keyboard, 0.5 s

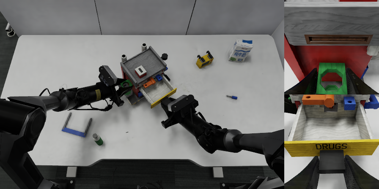R 91 736 313, -51 49 71, 81 0 58, 30. L -62 744 392, 73 49 48, 55 -1 -83, 32. Camera 840, 0 90 43, 100 0 0

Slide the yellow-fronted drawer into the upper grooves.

R> d1 f1 x30 L> d2 s2 x32
